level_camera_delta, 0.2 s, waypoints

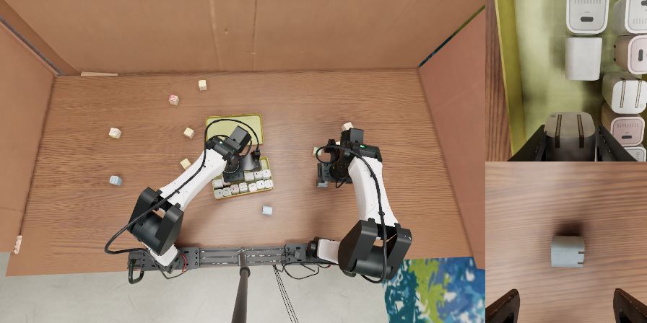R 302 831 197, -1 100 1, 100 1 -4, 64. L -22 854 223, 16 99 2, 18 -1 -98, 30. Camera 932, 0 96 29, 100 0 0

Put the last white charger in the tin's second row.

R501507499497503500501 L500500500500498500490
